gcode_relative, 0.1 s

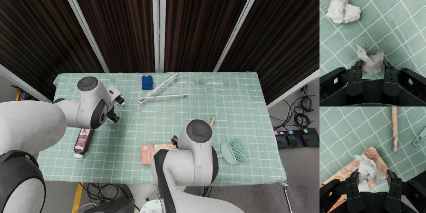R 328 -112 107, 0 -1 -100, -55 -83 0, 49. L 491 244 52, -1 0 -100, -62 -78 1, 33. Camera 200 -11 881, 40 2 -92, 4 -100 0

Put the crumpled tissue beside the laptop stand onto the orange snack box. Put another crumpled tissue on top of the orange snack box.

T1 G91 G1 X-0.7 Y-0.3 Z-3.0 A0.0 B0.0 C0.0 S42.2
T2 G91 G1 X0.0 Y0.0 Z0.0 A0.0 B0.0 C0.0 S26.8
